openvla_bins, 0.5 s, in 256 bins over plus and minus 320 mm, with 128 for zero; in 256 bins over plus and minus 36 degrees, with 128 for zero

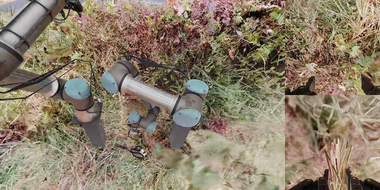R -49 267 1274, 3 40 92, -99 -12 8, 34. L -403 -454 864, -4 23 97, -100 1 -4, 88. Camera 1429, 2 -68 -73

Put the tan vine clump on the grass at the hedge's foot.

128 130 130 128 128 128 1 128 128 128 128 128 128 255
